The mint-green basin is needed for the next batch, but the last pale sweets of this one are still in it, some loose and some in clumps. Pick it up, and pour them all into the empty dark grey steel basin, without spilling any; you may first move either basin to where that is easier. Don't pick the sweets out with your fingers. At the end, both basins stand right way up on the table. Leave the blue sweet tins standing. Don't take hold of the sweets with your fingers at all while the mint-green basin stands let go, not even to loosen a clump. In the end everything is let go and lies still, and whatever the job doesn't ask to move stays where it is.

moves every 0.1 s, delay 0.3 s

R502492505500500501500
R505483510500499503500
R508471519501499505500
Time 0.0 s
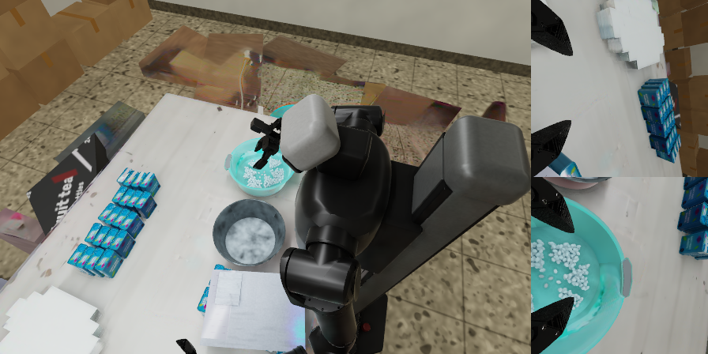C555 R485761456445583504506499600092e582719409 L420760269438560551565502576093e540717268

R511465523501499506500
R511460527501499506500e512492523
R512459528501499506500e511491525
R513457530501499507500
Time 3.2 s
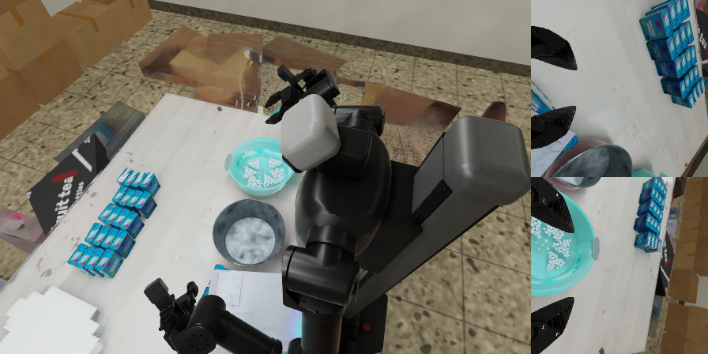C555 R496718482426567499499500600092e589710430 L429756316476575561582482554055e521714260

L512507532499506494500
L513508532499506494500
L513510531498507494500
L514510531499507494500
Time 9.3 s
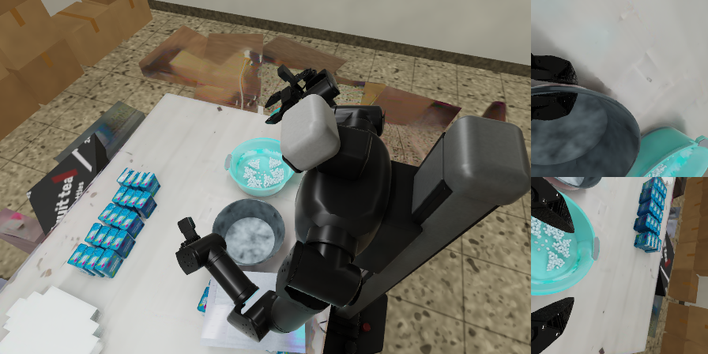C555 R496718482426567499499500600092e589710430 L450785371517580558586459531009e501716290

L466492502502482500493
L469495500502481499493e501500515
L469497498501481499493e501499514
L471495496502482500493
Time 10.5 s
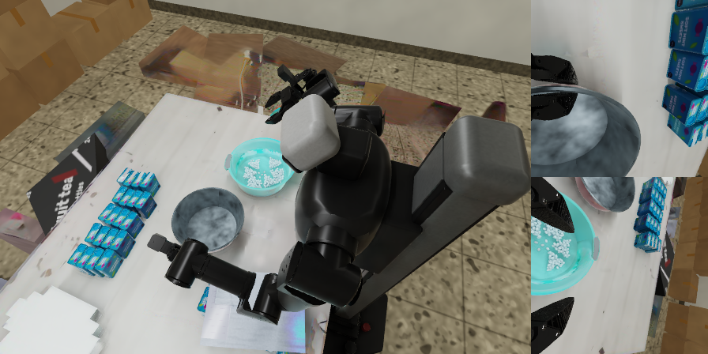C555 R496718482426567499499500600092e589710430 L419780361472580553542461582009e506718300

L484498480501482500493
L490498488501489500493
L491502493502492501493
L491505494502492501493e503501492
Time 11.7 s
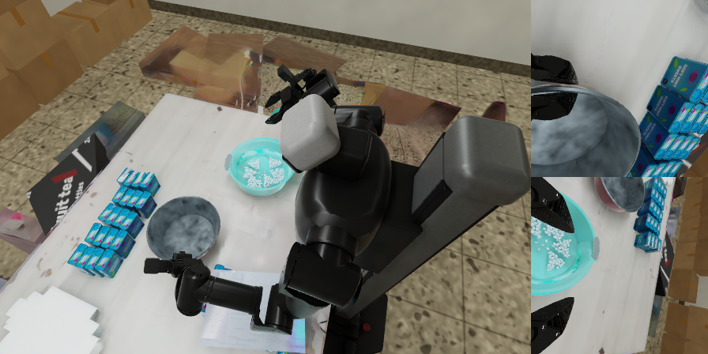C555 R496718482426567499499500600092e589710430 L409784348453579539507460591009e511720294

L496502503e494498488
L497499503e494498487
hold
L498499500
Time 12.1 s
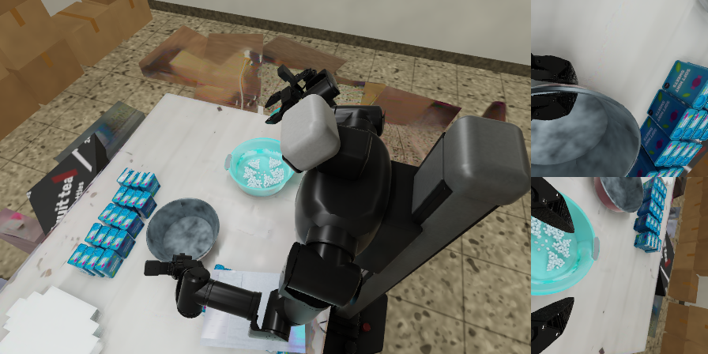C555 R496718482426567499499500600092e589710430 L408787348453579538505460591009e510719290

L498499500
L498499500
hold
hold
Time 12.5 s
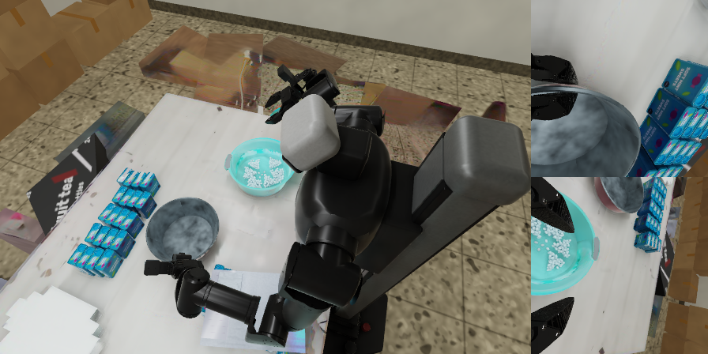C555 R496718482426567499499500600092e589710430 L407787348452579538506459591009e508719287

hold
L500499501500500500540
L500499501500500500540
L500500500500500500539
L501501499499500500521
L501501499499500500509
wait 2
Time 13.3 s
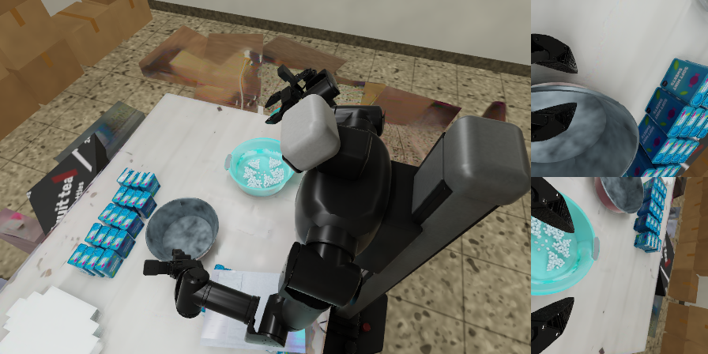C555 R496718482426567499499500600092e589710430 L407786348452579538506459591051e508719287

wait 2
L507490495
L513480490
L518467484
L522459479e519501474
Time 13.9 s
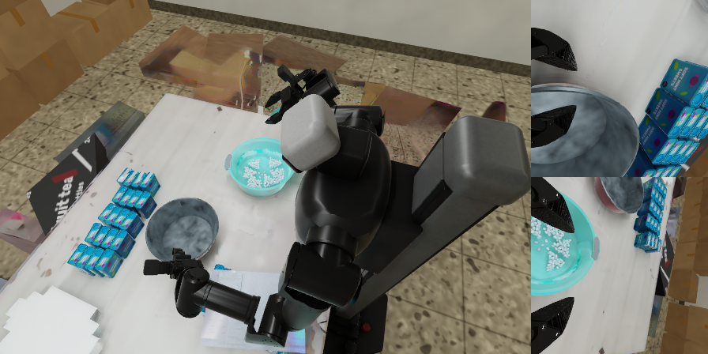C555 R496718482426567499499500600092e589710430 L408786348452579538506460591053e509719287

L524461487501500501500e518500473
L525470494500501502500
L526481512501503501500
L523489522501503501500e510500492
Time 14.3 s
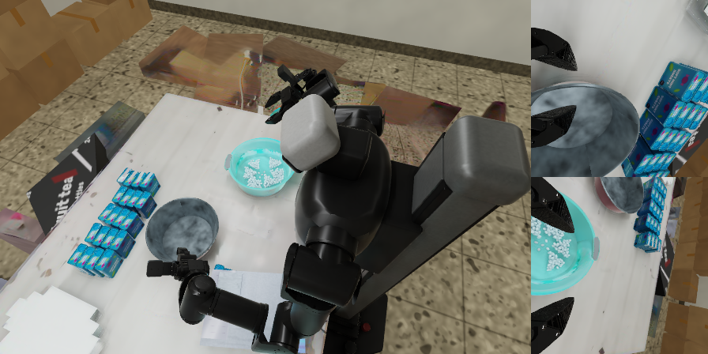C555 R496718482426567499499500600092e589710430 L417771342452579538506459591053e516720281

L522493529502504501500e506499490
L523496528501505501500
L522497529501504501500
L521496530502503502500
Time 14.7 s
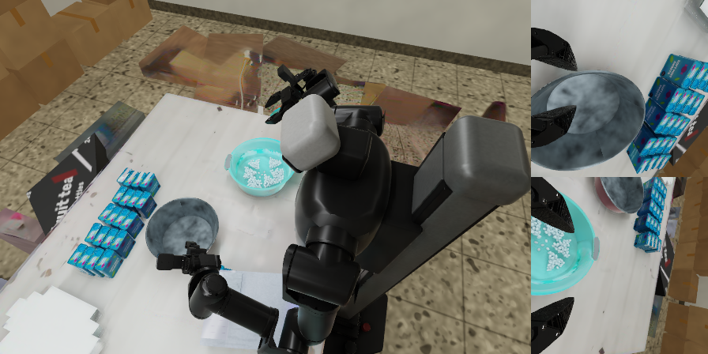C555 R496718482426567499499500600092e589710430 L427765349452578541510458590053e522720279

L522496530502504501500e501499493
L522495530502504501500e497498490
L522497528500504501500
L523497530501504501500
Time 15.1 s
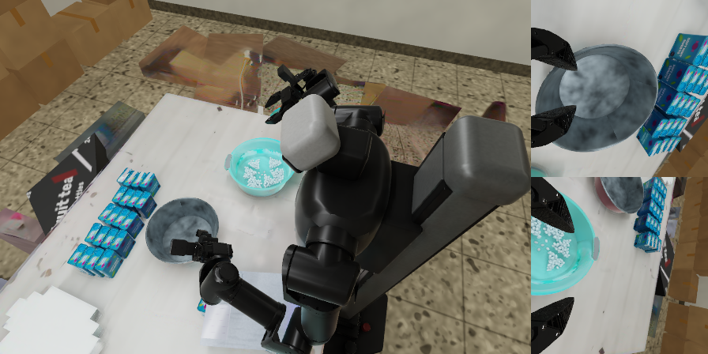C555 R496718482426567499499500600092e589710430 L435763361453576546515456589053e525721279

L522497531502504500500e497500501
L522497531502504500500e493499499
L521499529500505500500
L522500529500505499500
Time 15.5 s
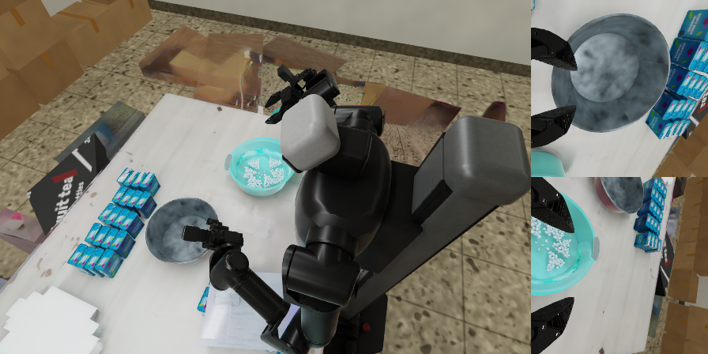C555 R496718482426567499499500600092e589710430 L444762373455575549520455587053e525721279

L521500530501505499500
L521501529501505499500e490500506
L521501529501505499500e486499505
L521502529500505499500
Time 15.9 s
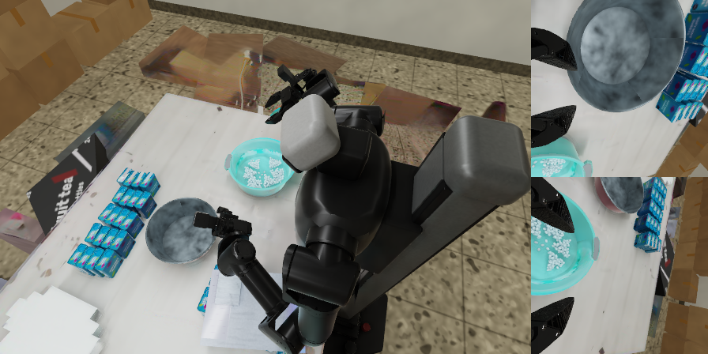C555 R496718482426567499499500600092e589710430 L452761384458574552525454585053e523721282

L522503529500505498500
L521502530500505498500e488499514
L520503529500505497500e484498512
L521503529499505497500
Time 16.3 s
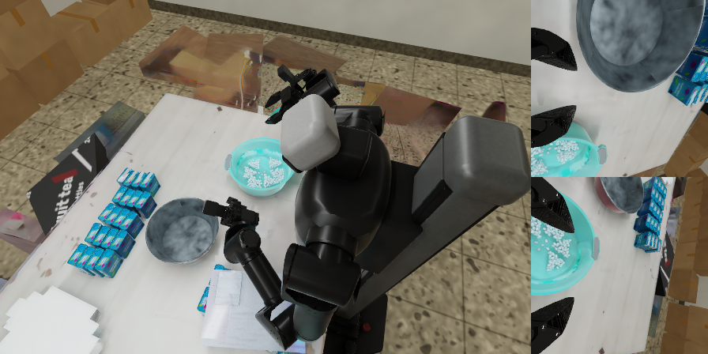C555 R496718482426567499499500600092e589710430 L461762396463575556530453583053e520721286

L521504528499505497500
L521503530500505497500e486497516
L512503517500503498500e482496505
L510504514500503499500
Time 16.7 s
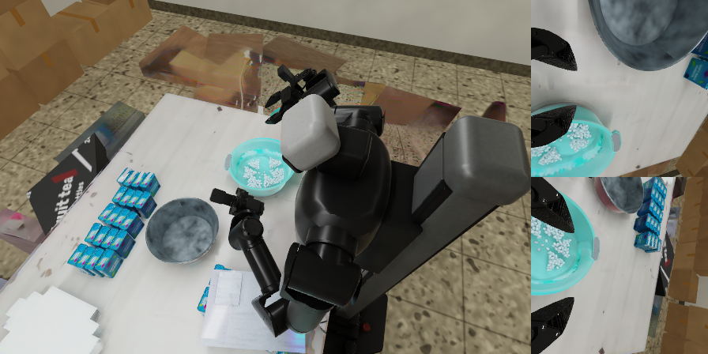C555 R496718482426567499499500600092e589710430 L469763408470576557533452581053e516721292

L511506515499503499500
L513503518499504498500e486496511
L506501511e482495504
L502502507500502500500
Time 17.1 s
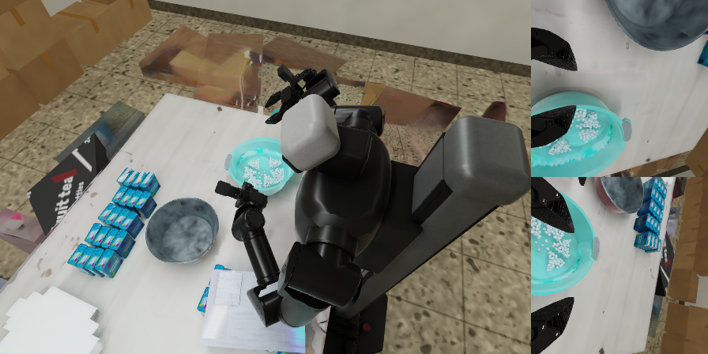C555 R496718482426567499499500600092e589710430 L474765416475577558536451580053e511720296

L505504507
L506503508500501499500
L505501507500501499500e485495503
L503501506499501499500e481494501
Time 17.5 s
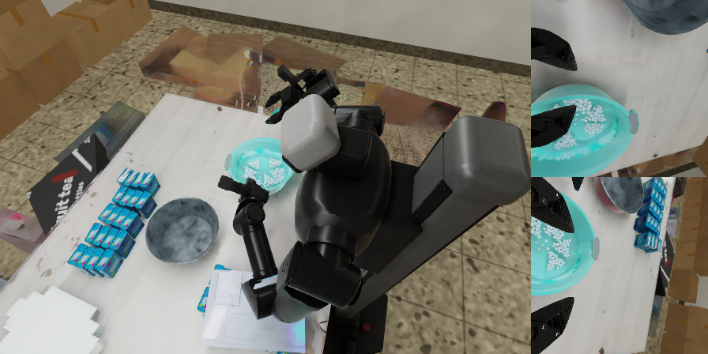C555 R496718482426567499499500600092e589710430 L477765420478578559537451579053e507718299

L501503503
L502503504500501499500
L503502505
L502501504500501499500e487495502
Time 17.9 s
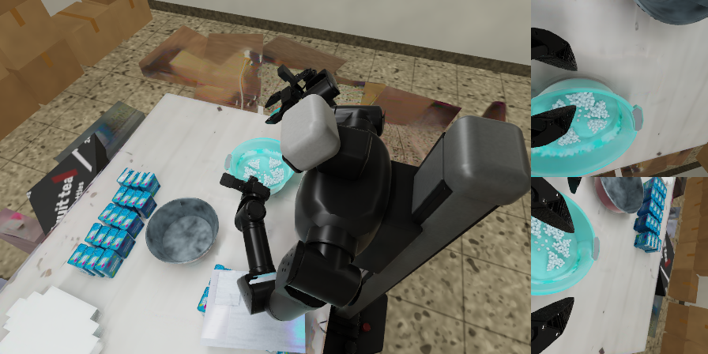C555 R496718482426567499499500600092e589710430 L479765422480578559538451578053e504717300

L501500502e487495500
L497501499
L499502499
hold
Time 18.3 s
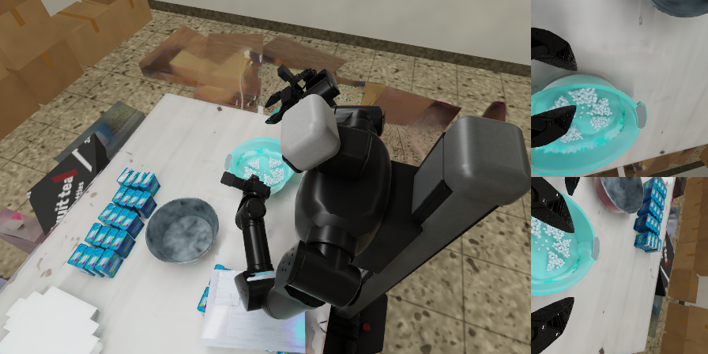C555 R496718482426567499499500600092e589710430 L481766424482578560538449577053e502716301

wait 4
L497508506
L495517511
L494522515
L494524517
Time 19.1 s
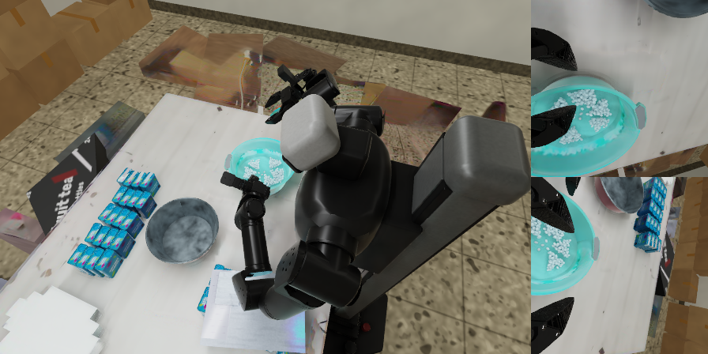C555 R496718482426567499499500600092e589710430 L480767425482578560538450577053e500715302

L496515511e490493512
L497513509e488492511
L496515510
L497516509
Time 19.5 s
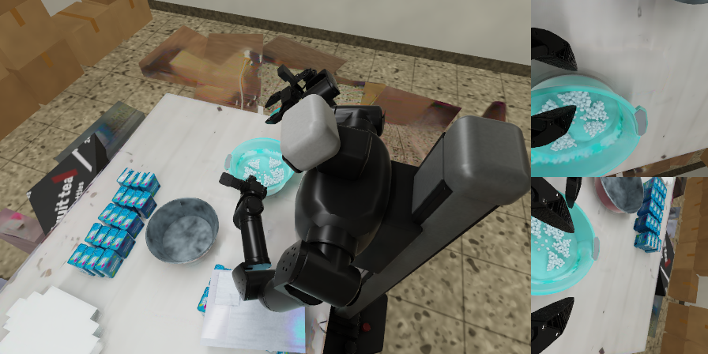C555 R496718482426567499499500600092e589710430 L478775430482578560537449578053e499714308

L498508506
L498506506
L498507507e493494509
L499507506e492493509
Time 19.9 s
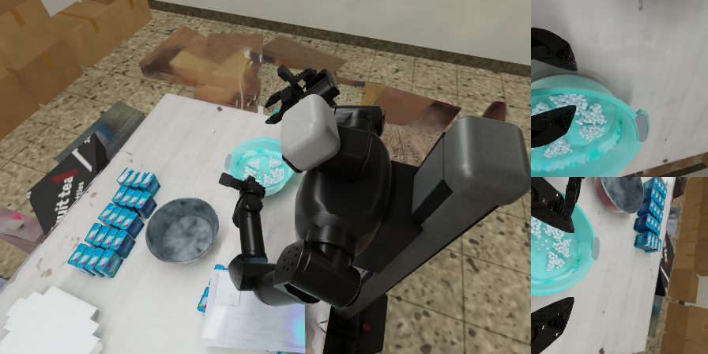C555 R496718482426567499499500600092e589710430 L476781433482578559538450578053e497712312

L498506504
L500505504
L500504505
L500504505e483487509
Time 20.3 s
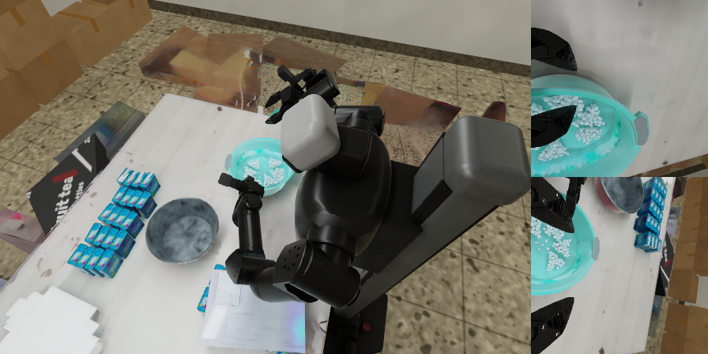C555 R496718482426567499499500600092e589710430 L475783435482578559538450578053e494710315

L499505504
L498504501
Le493494504
L502499501e495496503
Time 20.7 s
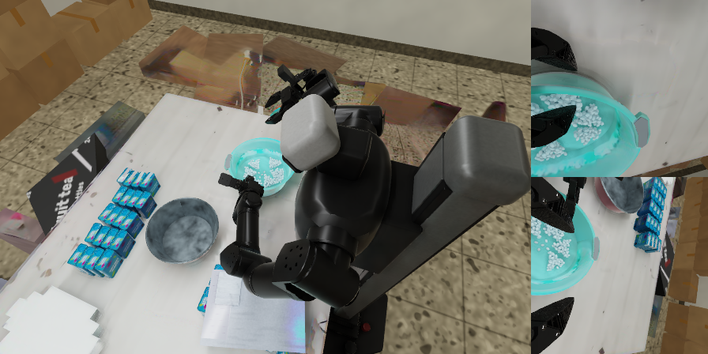C555 R496718482426567499499500600092e589710430 L475785437482578560537449578053e491707317

hold
hold
hold
hold
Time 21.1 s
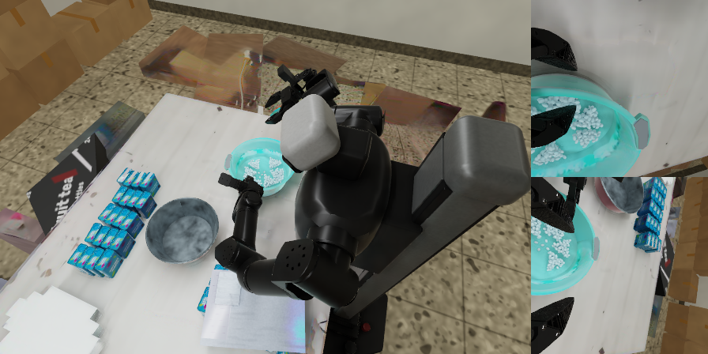C555 R496718482426567499499500600092e589710430 L475786437482578559538450578053e488704318

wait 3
L500500500499500500460
L500500500499500500460
L500499501500500500460
L500500501500500500474
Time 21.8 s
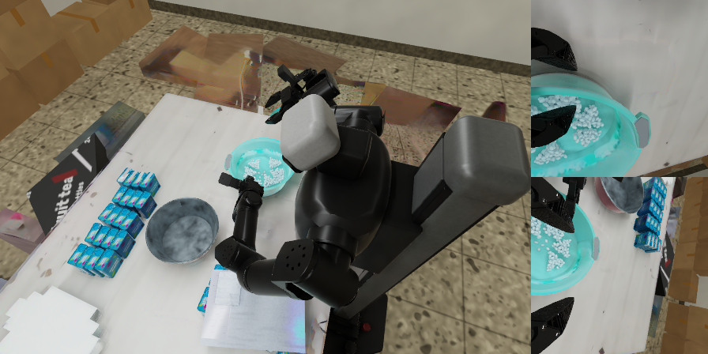C555 R496718482426567499499500600092e589710430 L475786437482578559538450578049e488704318

L501499502501500500486
L500497503501500500491
L499497503501500500492
L500497503501500500492
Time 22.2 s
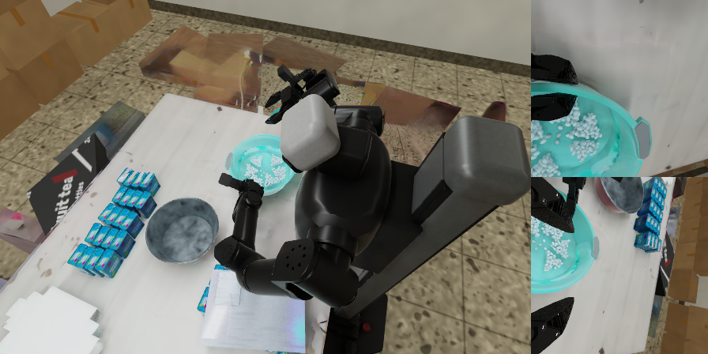C555 R496718482426567499499500600092e589710430 L475786436482579558538451578010e487704318

L500498502
L500498502
L499491501
L497484500499500500492
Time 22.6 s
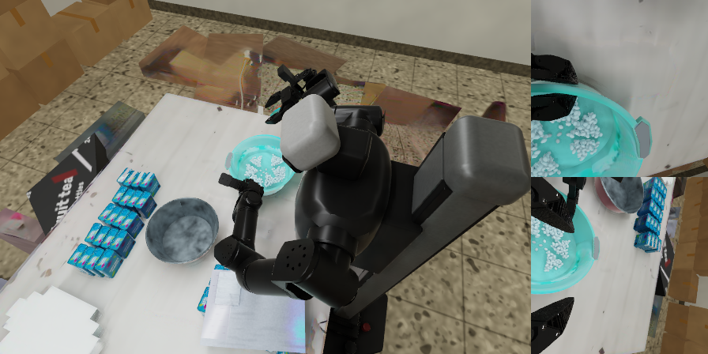C555 R496718482426567499499500600092e589710430 L475786437482579559538451578010e487704318

L489474497498500501492
L483467496
L474462493498500502491
L469461490
L464460490498499502492e482488489
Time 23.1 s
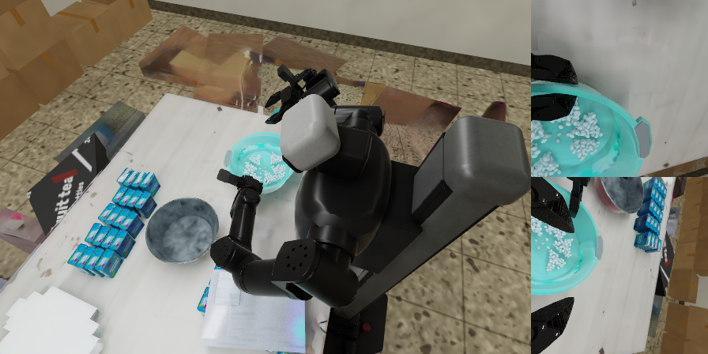C555 R496718482426567499499500600092e589710430 L472777436481580557539453579010e483701316

L464461489498499502492e483487490
L469465491499499501492
L472470492499500502492
L483483495
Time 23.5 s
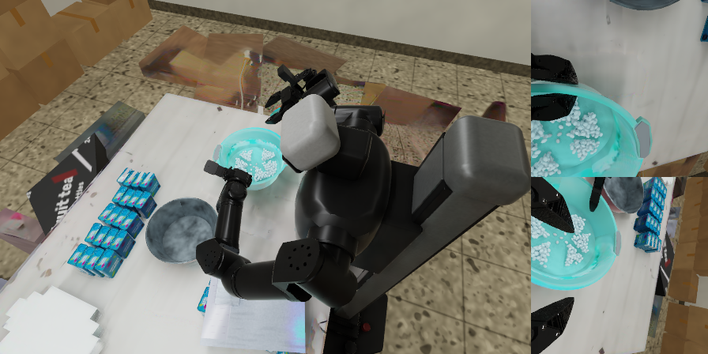C555 R496718482426567499499500600092e589710430 L460763431480582554540457581010e476696312

L492494498
hold
hold
hold
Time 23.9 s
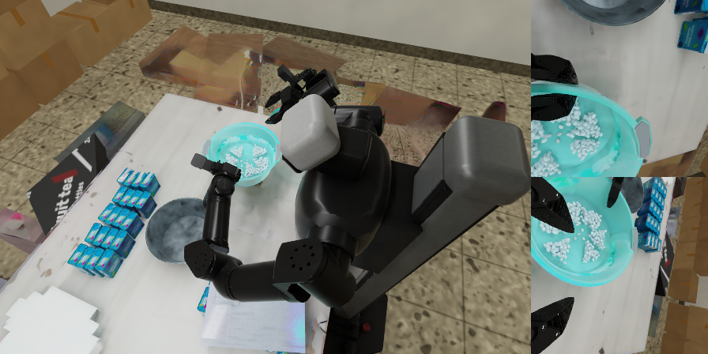C555 R496718482426567499499500600092e589710430 L453755429478582553540458581010e471692310

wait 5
L492491497499502501492
L484482495498504503491
L470468494498505506491
L464460493497507508491
L460456492497508509492
L458455492497508509491
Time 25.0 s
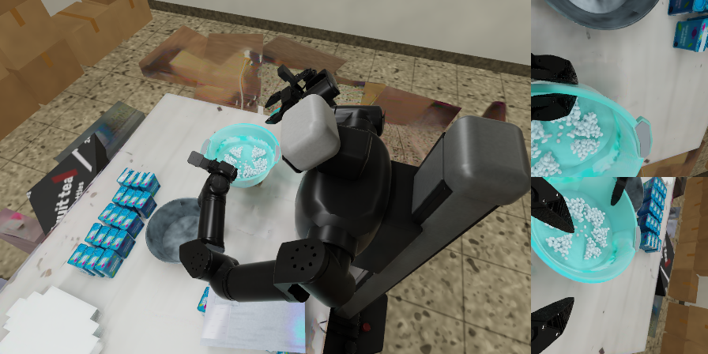C555 R496718482426567499499500600092e589710430 L449749427479583552546462580010e467687310

L457456491496509509491
L457455490496509509491
L456457488496509510492
L456460487496510510492
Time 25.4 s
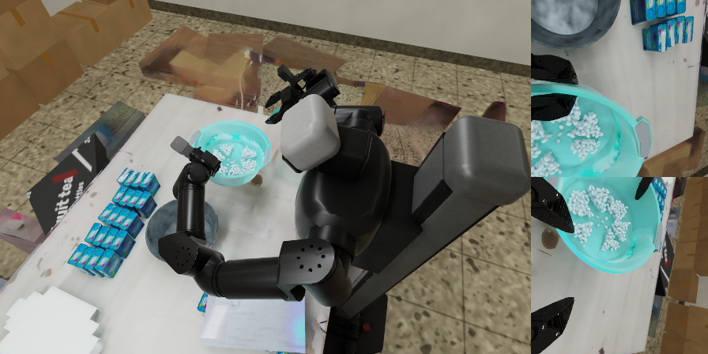C555 R496718482426567499499500600092e589710430 L434733423476583550561473574010e460673310

L459469486495509510491
L463475487495508510492
L469481488495509509492
L470482487495509509491
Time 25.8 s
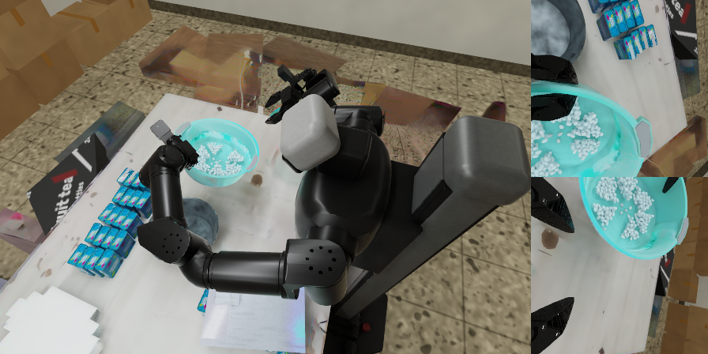C555 R496718482426567499499500600092e589710430 L418717418473583549575486565010e456658311

L468485484495509510491
L468487483495510510491
L467492481495510511492
L466494479494511512492
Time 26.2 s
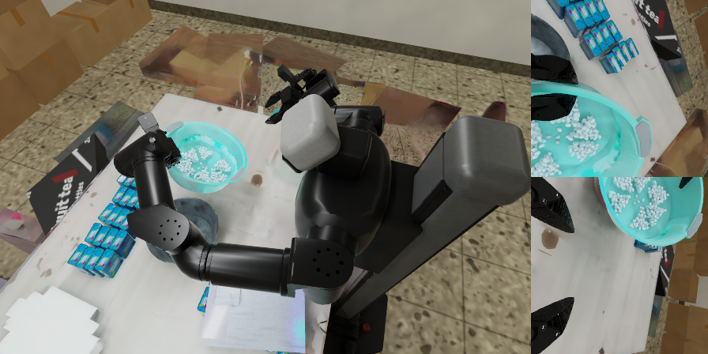C555 R496718482426567499499500600092e589710430 L408711414471583548584498555010e455648312

L467497479494512512491
L467496479494512512491
L466497479494512513491
L466498478494512513491
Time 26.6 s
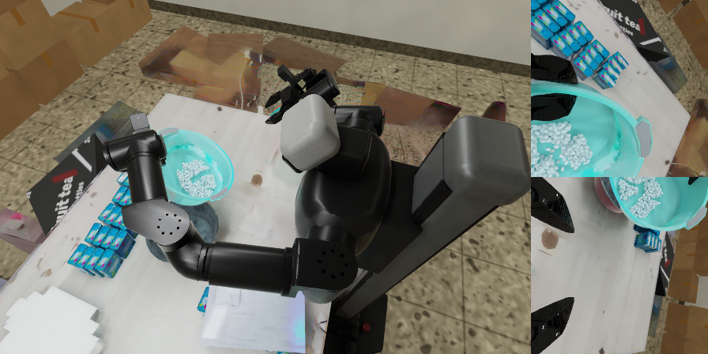C555 R496718482426567499499500600092e589710430 L397708408467582548591514539010e455642309

L467498478494512512491
L468498478494511512491
L478498484496506508492e498503491
L481499486496505507492e498505492
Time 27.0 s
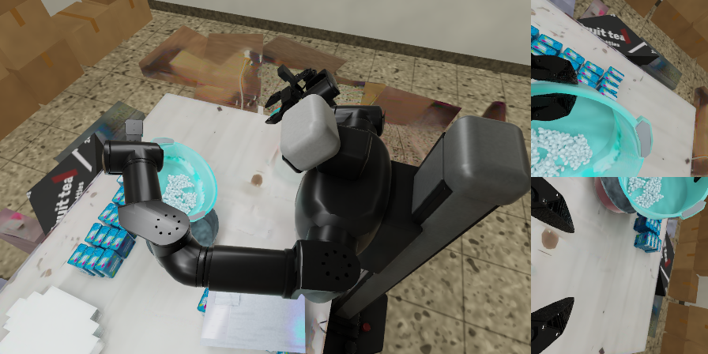C555 R496718482426567499499500600092e589710430 L385707401463579548593532519010e454638305

L483499490497507506492
L481499489497506507492
L482499487498503506492
L485497490498503505493
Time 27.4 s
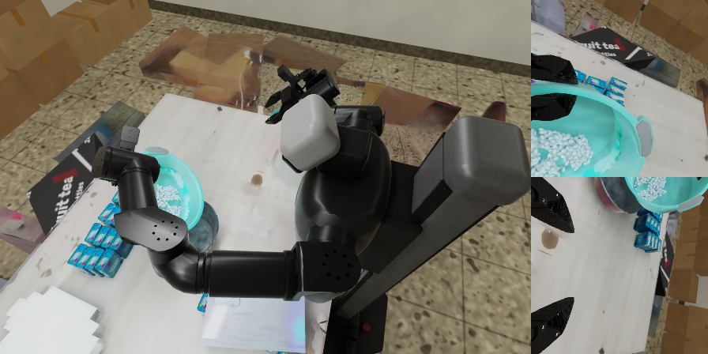C555 R496718482426567499499500600092e589710430 L377707395461578549590543503009e453638300

L486497491498503505493
L487497492499502504493
L488497492499502504493
L488497492498502504493
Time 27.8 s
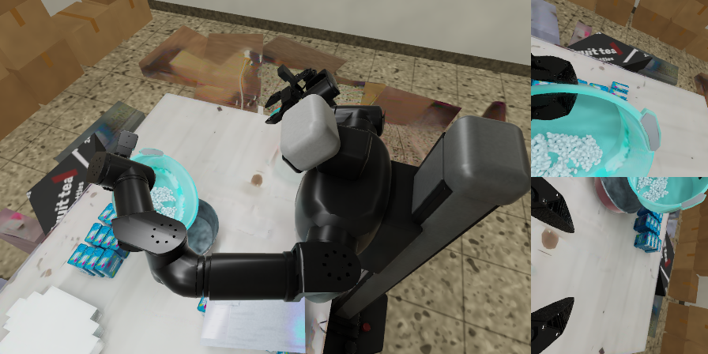C555 R496718482426567499499500600092e589710430 L373707392459577549588548497008e453638299

L489497493498501504493
L489497493499501503493
L491497495
L491497495
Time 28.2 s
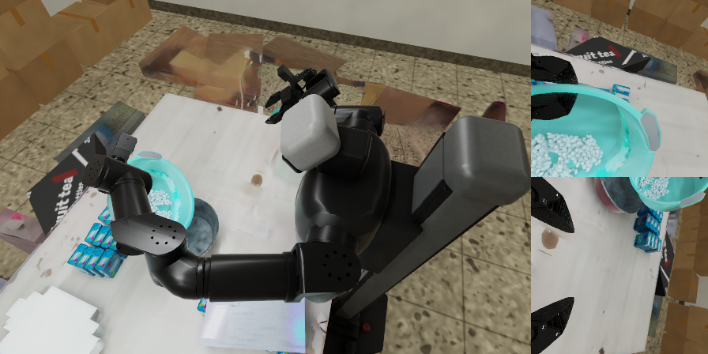C555 R496718482426567499499500600092e589710430 L371707391459577549586551493008e453638298

L493498496
L494498497
L495498498
L495498497
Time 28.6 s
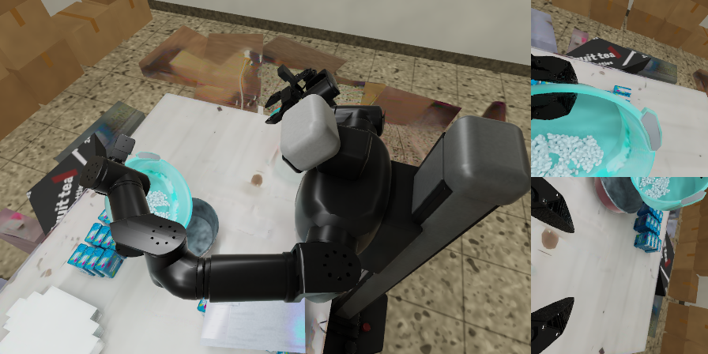C555 R496718482426567499499500600092e589710430 L370707390459577549585551491008e453638297

L496498498
L498499499
L498499499
hold
hold
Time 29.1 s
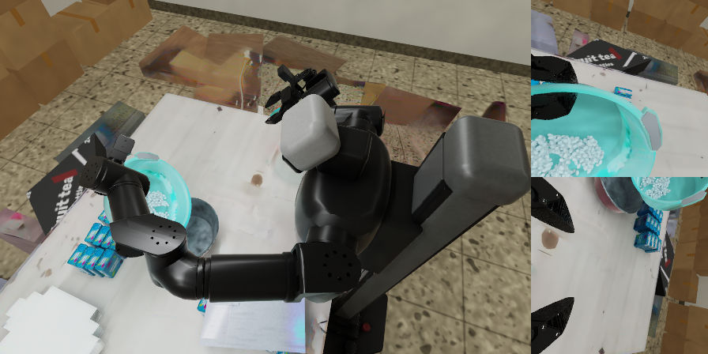C555 R496718482426567499499500600092e589710430 L369706389458576549585552492008e453638297

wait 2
L499497499500501505494
L499494497500502509494
L501493496500502511494
L501493495500502512494
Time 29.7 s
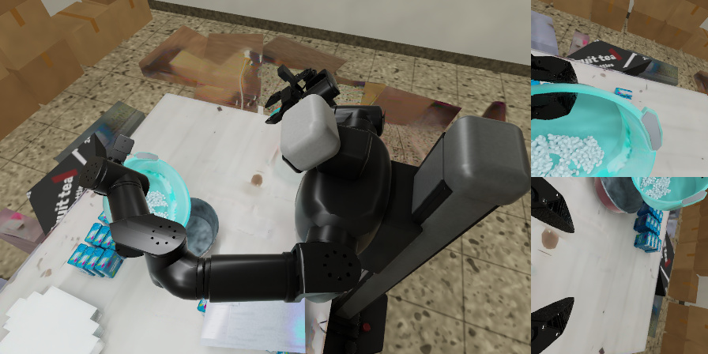C555 R496718482426567499499500600092e589710430 L368706389455575549583555492007e453638296

L503492497501503512495
L504492497501503512494
L506494499501504511494
L509495502501504510495
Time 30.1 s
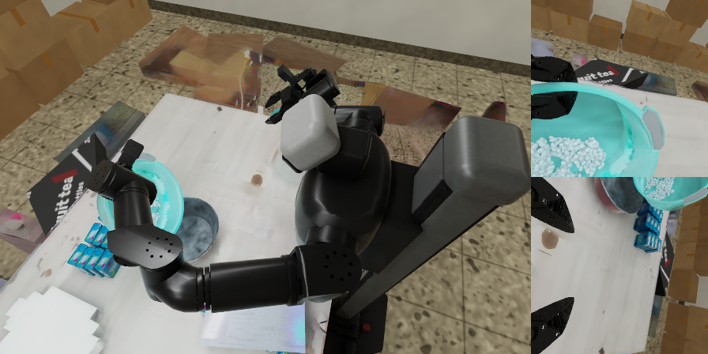C555 R496718482426567499499500600092e589710430 L367702388444565551572569490007e453637289

L510494504502504510495
L511494504502505510495e501508486
L511495502502505509495e501509485
L513496502503504508495
